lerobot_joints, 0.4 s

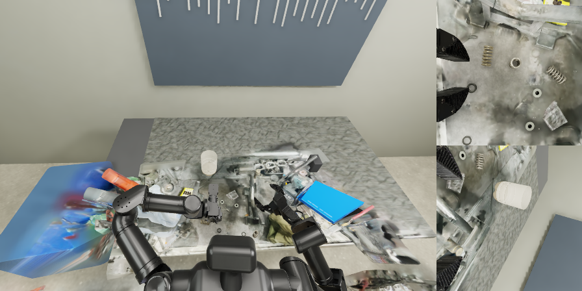R joints 7 -39 -19 -155 -30 63 19, 455 -210 230, 83 43 -36, 54 -78 31, 105. L joints 74 138 77 -134 171 -1 80, 331 58 148, 19 -2 -98, -4 -100 1, 40. Camera -96 62 1199, 67 -3 -74, -1 -100 3
{"right_j1.pos": 6.8, "right_j2.pos": -39.0, "right_j3.pos": -18.8, "right_j4.pos": -154.6, "right_j5.pos": -30.5, "right_j6.pos": 63.1, "right_j7.pos": 18.8, "right_grip.pos": 100, "left_j1.pos": 73.7, "left_j2.pos": 138.0, "left_j3.pos": 77.0, "left_j4.pos": -134.2, "left_j5.pos": 171.4, "left_j6.pos": -0.8, "left_j7.pos": 80.0, "left_grip.pos": 38}

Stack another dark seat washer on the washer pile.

{"right_j1.pos": 9.5, "right_j2.pos": -45.8, "right_j3.pos": -20.0, "right_j4.pos": -152.5, "right_j5.pos": -28.4, "right_j6.pos": 56.3, "right_j7.pos": 25.4, "right_grip.pos": 100, "left_j1.pos": 65.8, "left_j2.pos": 129.5, "left_j3.pos": 76.2, "left_j4.pos": -138.9, "left_j5.pos": 171.1, "left_j6.pos": 3.7, "left_j7.pos": 79.5, "left_grip.pos": 39}
